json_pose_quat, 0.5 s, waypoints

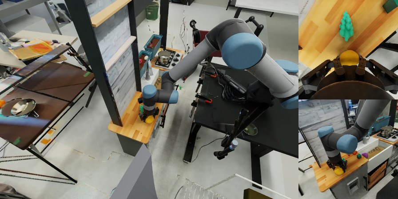R 600 360 24, 0 0 -100, -67 -75 0, 54. Camera 382 838 884, 26 -57 -78, -91 -42 0
{"arm": {"position": [0.600, 0.360, 0.024], "rotation": [0.000, 0.934, -0.357, 0.002], "gripper": 0.054}}

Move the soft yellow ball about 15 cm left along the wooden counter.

{"arm": {"position": [0.599, 0.360, 0.024], "rotation": [0.000, 0.934, -0.357, 0.001], "gripper": 0.085}}
